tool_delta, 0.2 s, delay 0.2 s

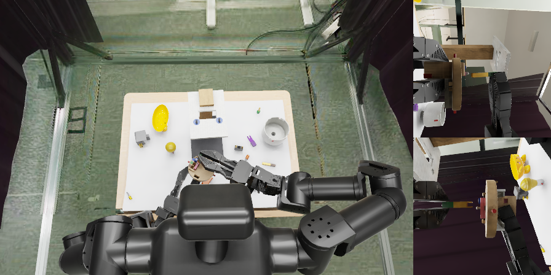R -7 1042 302, -89 4 45, -45 -14 -88, 11. L -41 1159 281, 47 -19 87, 88 2 -47, 28. Camera 1334, 1 94 34, 100 -1 0

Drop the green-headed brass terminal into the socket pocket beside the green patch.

R510505509501494502489 L499500499500500500486
